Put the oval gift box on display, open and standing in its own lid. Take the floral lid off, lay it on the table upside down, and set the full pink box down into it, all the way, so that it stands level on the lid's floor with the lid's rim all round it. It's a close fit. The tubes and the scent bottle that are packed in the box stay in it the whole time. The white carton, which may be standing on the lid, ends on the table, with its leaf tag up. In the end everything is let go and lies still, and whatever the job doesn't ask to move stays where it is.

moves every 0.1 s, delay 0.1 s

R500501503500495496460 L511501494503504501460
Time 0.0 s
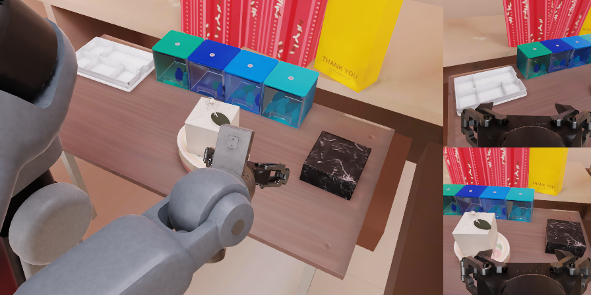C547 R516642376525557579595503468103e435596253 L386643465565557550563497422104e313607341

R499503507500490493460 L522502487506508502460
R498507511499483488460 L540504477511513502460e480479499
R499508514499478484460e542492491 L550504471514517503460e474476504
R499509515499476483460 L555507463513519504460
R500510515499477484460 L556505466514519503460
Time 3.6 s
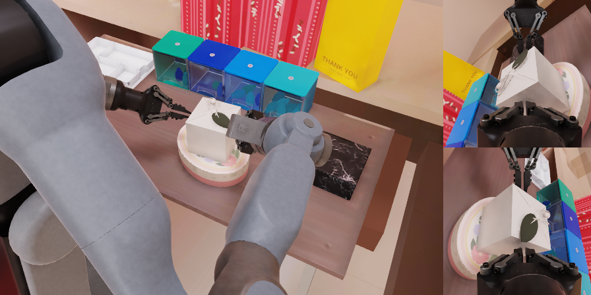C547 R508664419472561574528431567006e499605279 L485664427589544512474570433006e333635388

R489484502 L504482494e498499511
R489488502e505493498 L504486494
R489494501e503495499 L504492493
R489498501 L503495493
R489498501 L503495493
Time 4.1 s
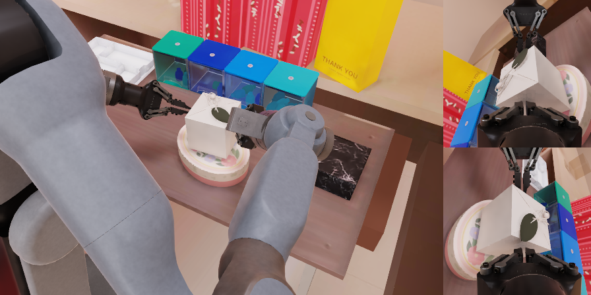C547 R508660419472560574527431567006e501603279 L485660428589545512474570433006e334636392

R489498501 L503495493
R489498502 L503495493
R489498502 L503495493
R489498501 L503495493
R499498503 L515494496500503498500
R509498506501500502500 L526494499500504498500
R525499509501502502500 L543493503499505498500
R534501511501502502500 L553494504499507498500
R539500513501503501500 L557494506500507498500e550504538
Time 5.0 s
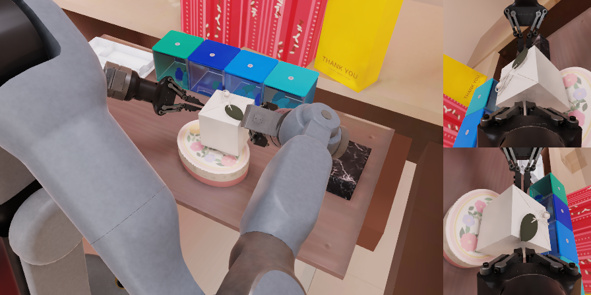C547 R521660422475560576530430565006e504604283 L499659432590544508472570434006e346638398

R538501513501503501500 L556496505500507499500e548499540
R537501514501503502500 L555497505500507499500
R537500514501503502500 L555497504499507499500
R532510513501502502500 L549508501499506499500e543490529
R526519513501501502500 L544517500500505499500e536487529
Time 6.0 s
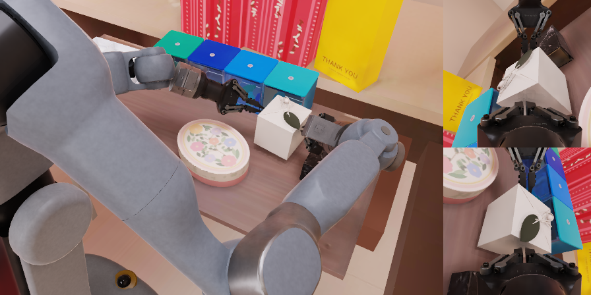C547 R551675428482561577537431563006e508611301 L531673441590543499466570437006e376634418

R488508507e503497501 L504507489
R488502506 L505499488
R488501504 L505497486499503499500
R488501503 L505495485499503499500
R488501503 L505495486499503498500
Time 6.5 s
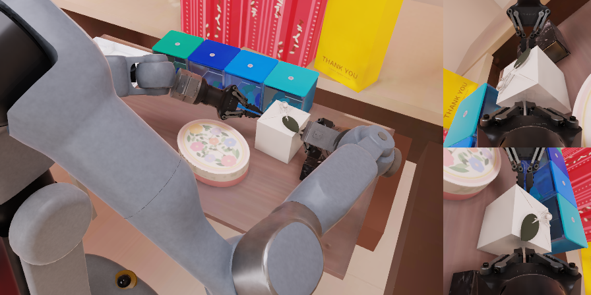C547 R551678428482560578537431562005e509611302 L531677441590544499465570438006e375633422

R488501503 L505495486500503498500
R488501504 L505495486
R488501504 L505495486
R488501504 L505495486
R491501503501499501500 L504496490499502499500
R494500501 L502497493500501500500
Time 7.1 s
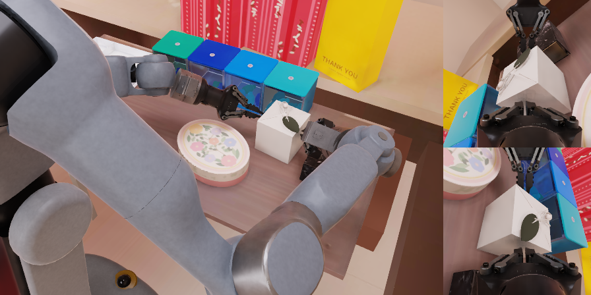C547 R551678428482560578537431562005e509611302 L531677441590543499465570438006e375633423

R499500498500499500500 L498498497
R504500496 L495498502e493495513
R508499491 L488497503e486495515
R511497486500501499500e508487490 L484496504
R505493480e507482479 L483492493
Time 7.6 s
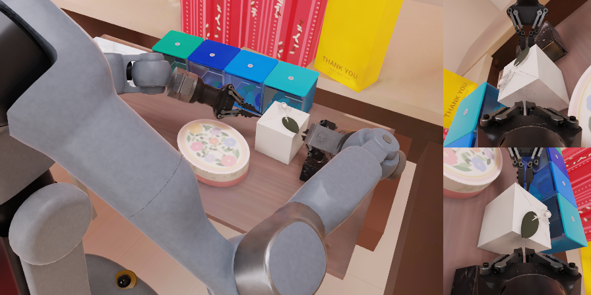C547 R553677426482560578537430562005e510609300 L527676442590543498465570438006e371632425

R495491476 L483489484
R487488475 L482485477
R487485474 L482484474501500500500e477500501
R484483470 L479483470e475499500
R482482468501500500500 L477480469501502500500
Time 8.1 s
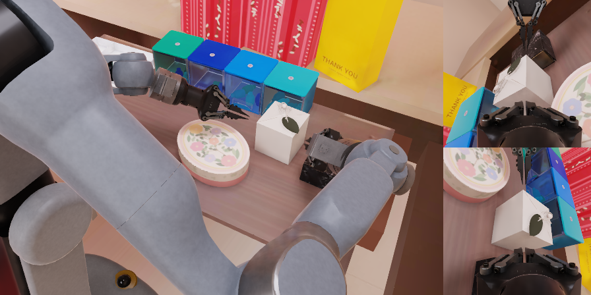C547 R551672413483560578537430561005e510599286 L518671434590544499465570438006e360632425

R474485467504501499500 L467483474504504499500
R466489467507502498500e490458459 L459486481506505497500
R457500471509503498500e482470463 L452496493509506496500
R454506477510503497500 L450500502511508494500
R452510483512504496500 L449507513511508494500
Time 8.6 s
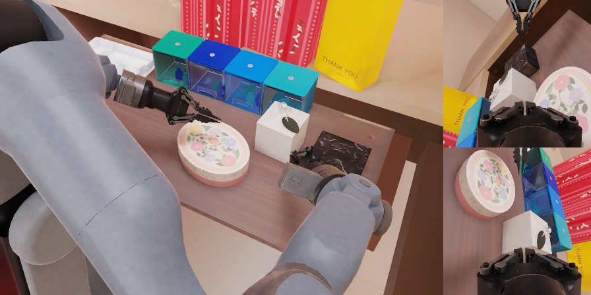C547 R535667397491549587536421549005e501585266 L496666426592539496464580452006e338627426

R455510487512505495500 L451511518511508493500e456479501
R455511489512506495500 L453512523512508492500e463480499
R456511489513506494500 L452518527511507493500
R461517492511505494500e462522494 L460523531510506493500
R468522496509505494500e468524501 L468526532509505493500
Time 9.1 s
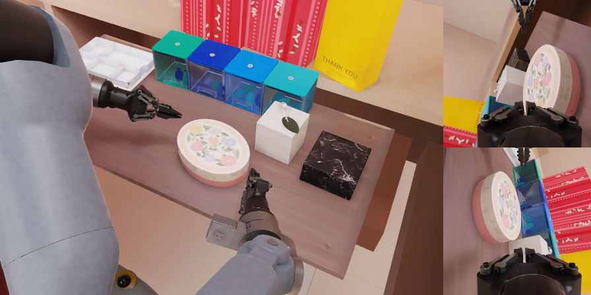C547 R516672392503531595530409528005e482593257 L475670436596527489471592472006e321618428

R489519502505503497500 L486525525504502498500
R505516507 L501521517
R511505506 L507508505
R503502502 L502504502
R498501500
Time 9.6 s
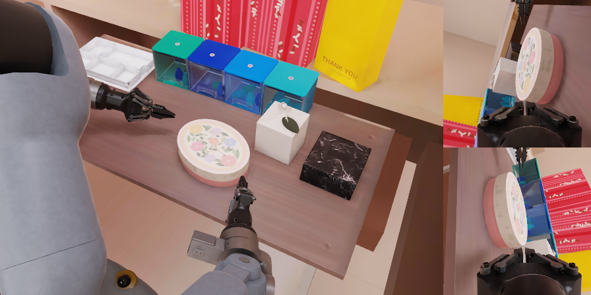C547 R512679393508524597527406522005e476602260 L471679444596524487474594478006e322618430

hold
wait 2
R501505505 L504505500
R504510510500498500500 L508510500501500499500
R507515515 L512515500501499499500
R509518517500498500500 L513519502
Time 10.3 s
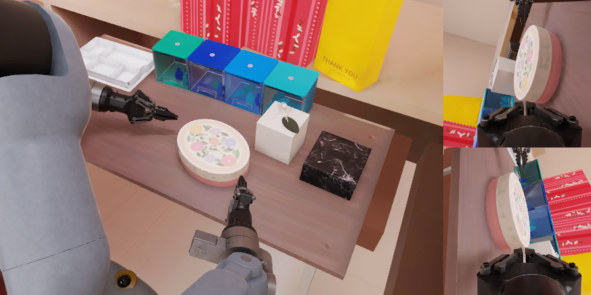C547 R513682397506524597526406522005e476605263 L474682444597523487475594479006e326620429

R503515517 L513516500500498501500
R502511516 L513512497
R496506512500499500500 L510506490499500500500
R493501508e505502504 L508501489
R491499506501498500500e506499502 L506499487499502499500
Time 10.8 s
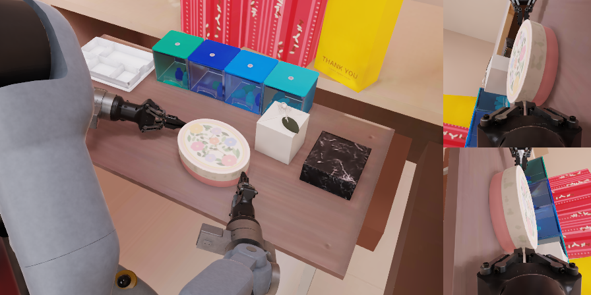C547 R514687403505524597526406522005e478611269 L479687443597524490475594478006e331624428

R487497506501497501500 L507497482498503498500
R488493506501498502500 L506493482498503499500
R489488505 L505489482499503499500
R489479505502497501500 L505479482499503499500
R490472506502497500500 L505472483498503498500
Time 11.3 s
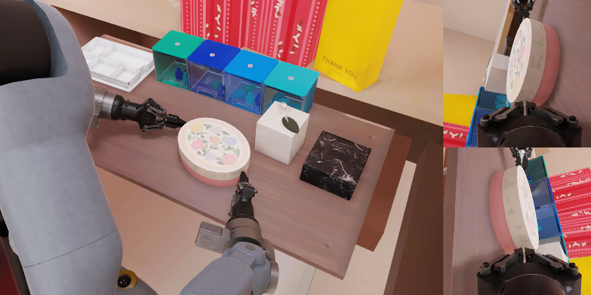C547 R514685403504525597527406523005e479609268 L479685443596524490474594478006e330623428

R490470506 L505468483498503497500
R489470505 L505470483499503498500
R489480505 L505479483499503498500
R489489506 L505487484499503498500
R488495505 L504493483498503499500
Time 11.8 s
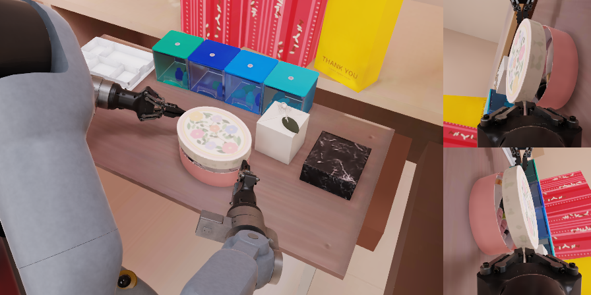C547 R514676403504524597526406522005e481604264 L479676443597524490475594479006e327621429

R488495505 L505494483498503499500
R488494505 L505493484498503498500
R488494505 L505493484498503498500
R489494505 L505493484499503498500
R489494505 L505494483499503498500
R489495505 L505494483498503498500
R489495505 L505494484498503499500
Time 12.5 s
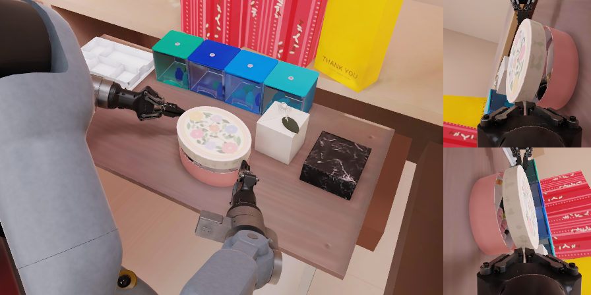C547 R514676403505524597526406522005e481604264 L479676443597524490475594479006e327621429

R489495505 L505495484498503499500
R489494505 L505494483498503498500
R489494505 L505493483498503498500
R489495505 L505494483499503498500
R489495505 L504494483499503498500
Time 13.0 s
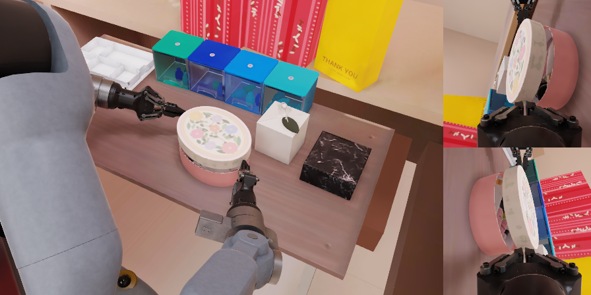C547 R514676403505524597526406522005e481604264 L479676443597524490475594479006e327621429

R489495505 L504495483498503499500
R489495505 L504495483498503499500
R489495505 L505494483498503498500
R489495505 L505494483498503498500
R489495505 L504495483498503498500
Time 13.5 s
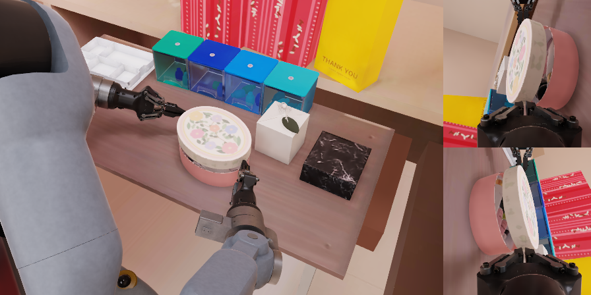C547 R514676403505524597526406522005e481604264 L479676443597524490475594478006e327621429

R489495505 L504495483498503499500
R489495505 L504496483499503499500
R489495505 L505495483499503498500
R489495505 L505494483498503498500
R489495505 L504495483498503499500
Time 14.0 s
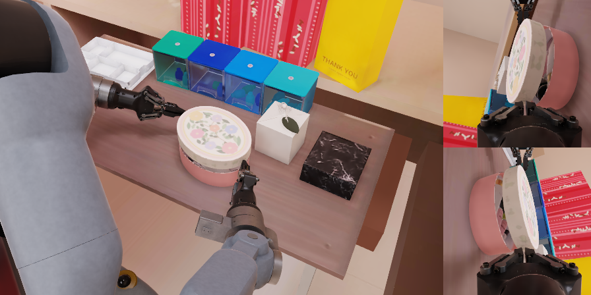C547 R514676403505524597526406522005e481604264 L479676443597523490475595479006e327621429

R489495505 L504495483498503499500
R489495505 L505495483498503499500
R489495505 L505494483498503498500
R489495505 L505493484498503498500
R489495505 L505494483498503498500
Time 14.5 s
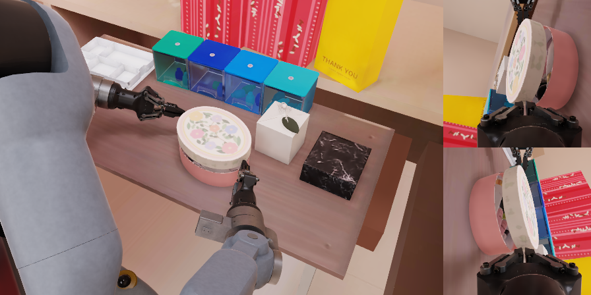C547 R514676403505524597526406522005e481604264 L479676443597524490475594478006e326620429

R489495505 L504495483499503499500
R489495505 L504495483499503499500
R482491506499497504500 L497490484496502501500
R475486507496496507500 L489484486493502504500
R468478508495494509500 L481477487491501506500
R464475508493493511500 L476473488490500507500
R469478508495494509500 L481476487492501505500
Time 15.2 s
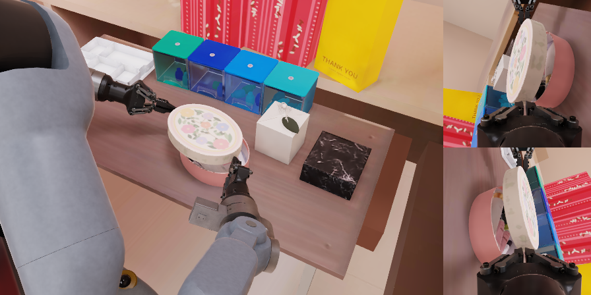C547 R505673404497535594536413534005e484598262 L470672443594533489465588467006e319614431

R469477508495495509500 L481476487492501505500
R466477507492495511500 L476476486489500507500
R469477508495494508500 L480478487491501506500
R469478509495494508500 L480480488491501506500
R464480508492494511500 L475480487488500507500e481476501
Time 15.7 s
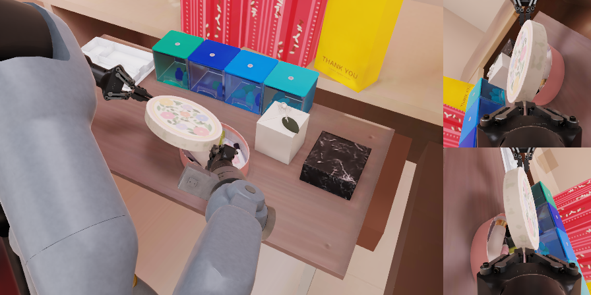C547 R494666406485546587547426548005e491591261 L457664443588545486454576453006e307601434

R470479509495495508500 L481482489491500505500e485481499
R470482508495495508500 L480485488491500505500
R464484508492494511500 L473486487488500507500
R469484508495495509500 L480487489491501505500
R469487508495495509500 L480490489491500505500
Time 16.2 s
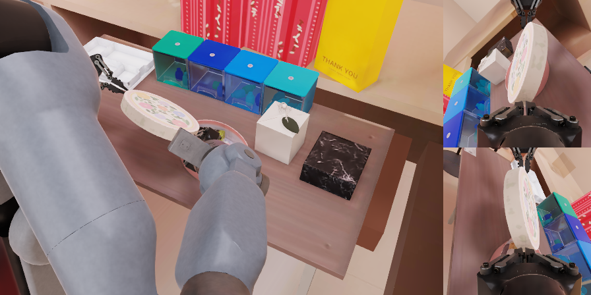C547 R483661408473555579554440560005e497590264 L444660444583553482448562441006e300589435

R462491507492495511500 L473491487487499507500
R469489508495495508500 L480492489490500504500
R469491508495495509500 L480495489491500504500
R463495508492495511500 L473497487487499506500
R468493508495496509500 L479496489490500504500
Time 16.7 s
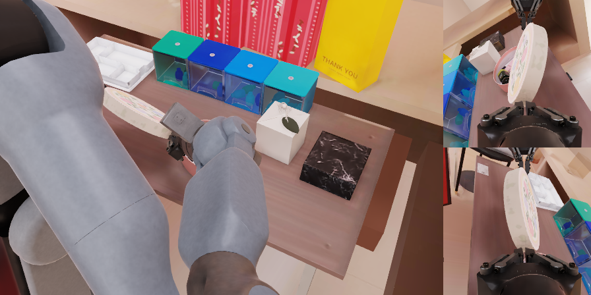C547 R470661410460561568557459571005e500595270 L430659444577560476444543429006e295577436

R468495508494496509500 L480498490489500504500
R462499507491495512500e496530525 L474499488486499505500
R467496508494495510500e495525521 L480499491490500504500
R468498508493496510500 L480501490488500504500e497495498
R463501508490496512500 L475502489484498506500
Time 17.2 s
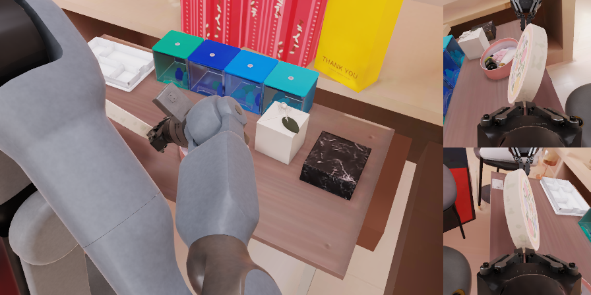C547 R458663412447564555558479579005e500606280 L416662444570564468443523421006e293567437

R471497507494496509500 L485500491490499503500
R474498507493497509500 L488500491489499503500
R469502506489496512500 L483502489484499505500
R467503507487496514500 L483506493483498507500
R472504506487497513500 L488506493483498507500
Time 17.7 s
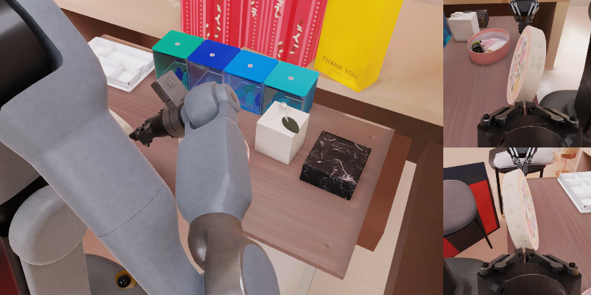C547 R446666414434564540555505583005e499616294 L403665444563564456445497417006e293567437

R478504505486498512500 L494505493483499507500
R481505505486498513500 L498505494482499507500
R485505505486498512500 L503505495482499506500
R486507504485498512500 L505506494482499506500
R488507505486499512500e511499530 L506507496484500506500
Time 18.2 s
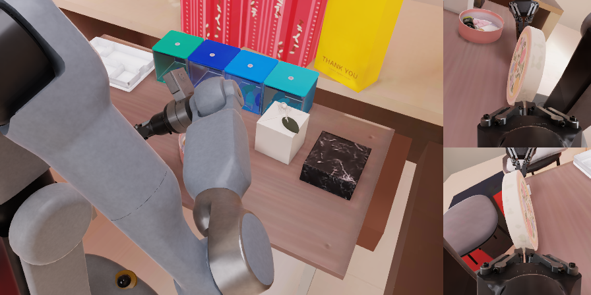C547 R440672415421558519549541577005e500622310 L395671444552558438451460422006e299582438

R489507506487499511500e513496529 L507508497485500506500
R496507509494499506500 L514505501491500501500
R499504515 L517504506497500498500
R500500519502499502500e509495520 L520501510500500497500e515506512
R502500522502499500500e512492523 L521501511500501497500e516504514
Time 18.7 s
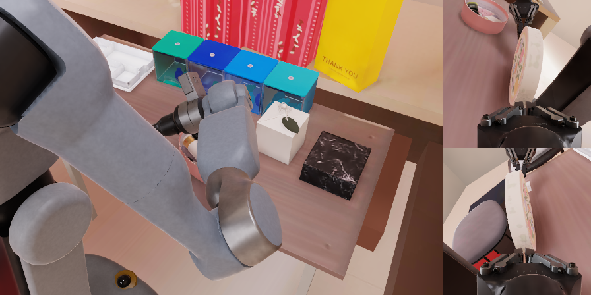C547 R441676419416553513545553572005e503621320 L397676448549555432455449427005e307592441

R504505522503498497500 L524502512502502496500
R504505524504497497500 L525504515504502497500
R504507526505496493500 L525508515508503499500
R504509526505495490500e509490529 L525511514511505499500
R502512524506495487500e510488527 L524514510513506500500e511496511
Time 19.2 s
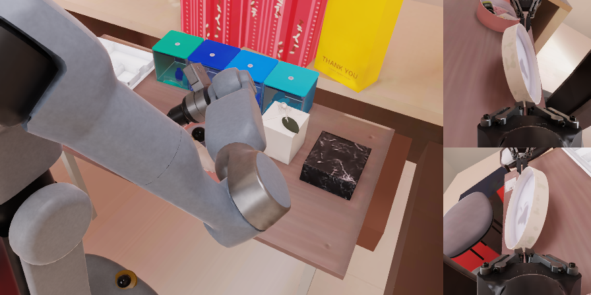C547 R448683431424563513548543577004e508618332 L404682460545565439453459422005e314594446

R500514521506494485500 L523516507515505500500e507494510
R495514515506494486500 L519515500515506500500
R491512513506495488500 L516514496514505500500
R492508506504497493500 L512508494508503500500
R493502503503499496500 L505504492504502499500
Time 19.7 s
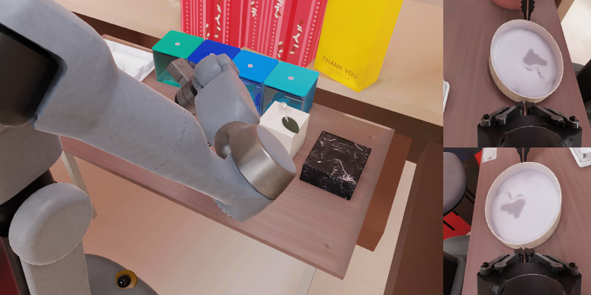C547 R452693437441580513552525582004e510614339 L408692466539580455450478416005e315592449

R499499499 L501499495
R504498495 L495497498500501499500
R506488494503499498500 L494487501503501498500
R507478495506500496500 L492478503506500497500
R505467497509500495500 L495467502508500495500
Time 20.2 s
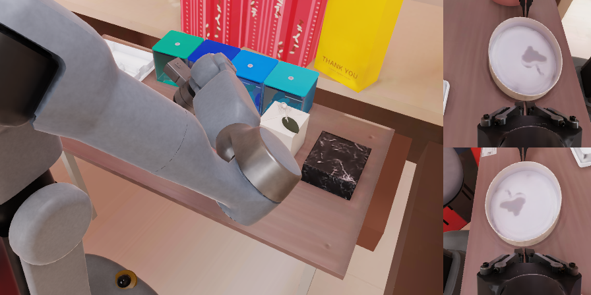C547 R454690436445582517552518583004e512613336 L406690467540582460449484416005e311588447

R504464496510500494500 L497463499509501493500
R502467497510499495500 L498467498508502494500
R500473497508499496500 L498474497507501496500
R500486498504500498500 L501485497504501497500
R499494499 L501494496
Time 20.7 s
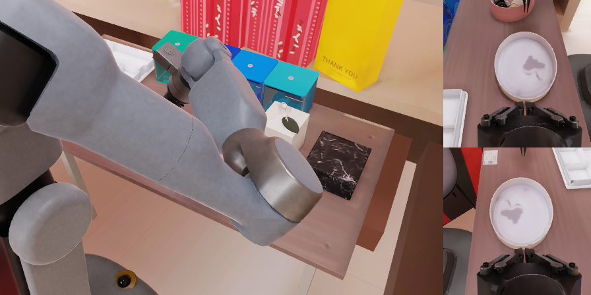C547 R456676435452583529553501585004e516609326 L403675468547583472448500415005e301575444

L502499497
L501499498
hold
hold
hold
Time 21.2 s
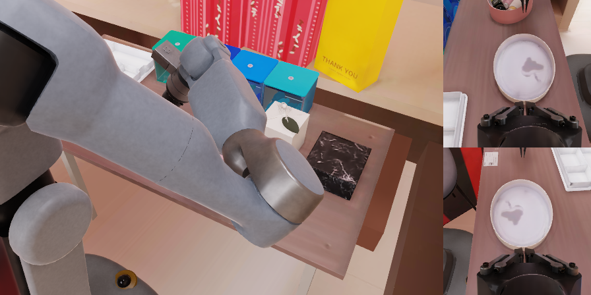C547 R456675434452583529553501585004e517609325 L404675467548583471447501415005e300575443

hold
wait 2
R507500496500501500540 L510499497500501500540
R515499491500503499540 L521499494500502501540
R526498485499504499540 L540497487500504501540
R532496481499505499540 L550496484500506501540
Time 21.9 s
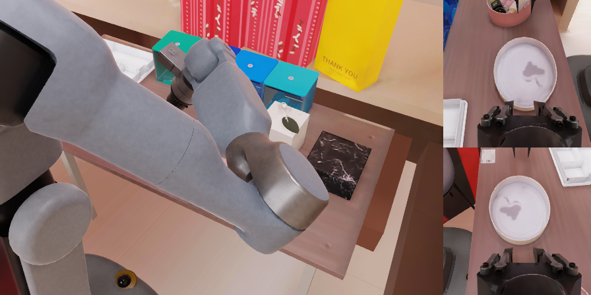C547 R461675432453583530555501583039e517607321 L409675466546584471446501416040e303578445

R538496480499506498529 L556495480500507500529
R537496479500506498517 L555496482500506500516
R538498479500506499505 L555498481500506501505e543536511
R539501477499506499500 L555501483501506501500e548534511
R541503477499506499500 L556503484500506500500
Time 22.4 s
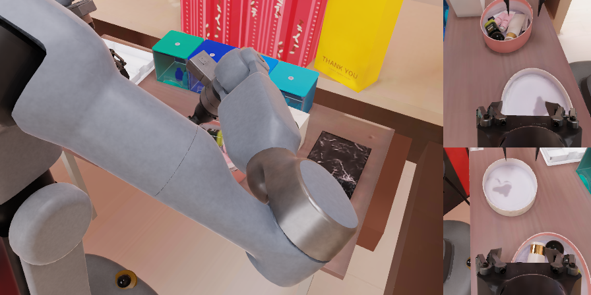C547 R482674420459585534565500576074e521597305 L440673455541584465436500424075e325596452

R543505477500506500500 L553505486500506501500
R545509476500507500500 L551509485500506501500
R545512475499507499500 L550510486501506501500
R543512476499506499500 L547512487500505501500
R543511477500506500500 L547511488500505501500
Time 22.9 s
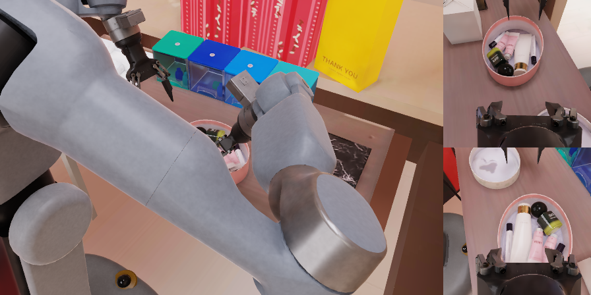C547 R503677408463585539573500569074e522588293 L468676446537584461427501431075e350605456

R535510481500505500500 L535510492500504501500
R526508485499504500500e496498491 L526508495
R512504493e497503496 L511506500
R504502498 L503503500
L499502502
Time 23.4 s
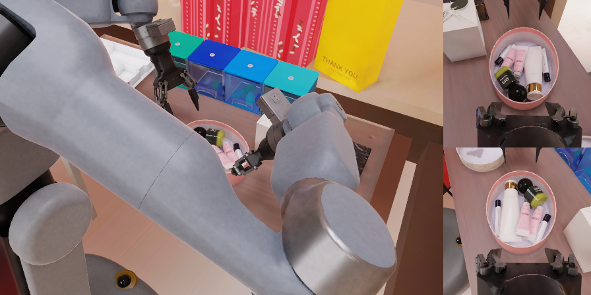C547 R513680402466585540576500565074e521585289 L479679442536584459425500434075e364608456

L499502502
L499502502
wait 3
R499507500 L501508500501502500500
R498514501500501499500 L502515499
R496520502 L503521496500502500500
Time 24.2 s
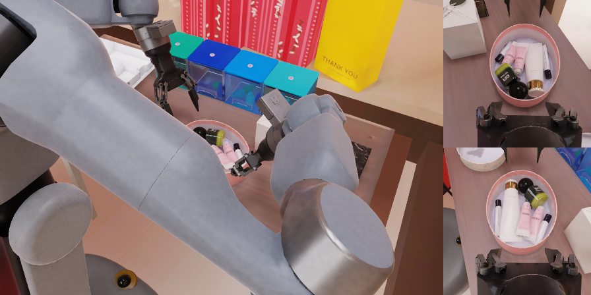C547 R513682403466585541576500564074e520587290 L479682443535585460424501435075e365608455

R494523503 L503524494500503500500
R492515507500501501500 L506517490
R491505510 L508506487
R491498511501500501500 L509498485498501499500
R489495511503499501500 L508496484498502499500
